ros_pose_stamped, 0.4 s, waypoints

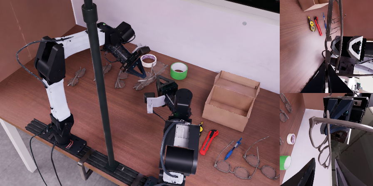R 298 -39 268, 56 82 7, -12 0 99, 34. L 293 31 269, -4 -84 -53, -29 -50 81, 4. Camera -430 -374 1021, 60 35 -72, 50 -87 0
right_pose: {position: {x: 0.2975, y: -0.0388, z: 0.2680}, orientation: {x: 0.169, y: 0.660, z: 0.688, w: 0.251}}
right_gripper: {position: 0.0343}
left_pose: {position: {x: 0.2932, y: 0.0305, z: 0.2686}, orientation: {x: 0.865, y: -0.138, z: 0.055, w: 0.480}}
left_gripper: {position: 0.0036}

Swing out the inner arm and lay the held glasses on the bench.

right_pose: {position: {x: 0.3127, y: -0.0131, z: 0.2836}, orientation: {x: 0.156, y: 0.650, z: 0.694, w: 0.269}}
left_pose: {position: {x: 0.2938, y: 0.0307, z: 0.2714}, orientation: {x: 0.860, y: -0.140, z: 0.061, w: 0.486}}
left_gripper: {position: 0.0000}
